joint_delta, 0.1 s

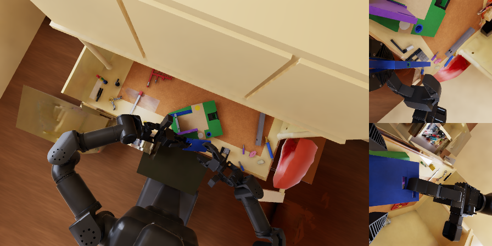R joints -35 -60 54 -112 -7 -15 25, 425 -34 148, 29 92 -28, 69 1 73, 93. L joints -94 60 -105 -110 112 29 -19, 423 28 156, 8 -89 -44, -67 -38 64, 12. Camera 413 46 1126, 11 4 -99, 38 -93 0

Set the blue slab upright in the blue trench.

R502495499496498499498501 L500500500500500500500488
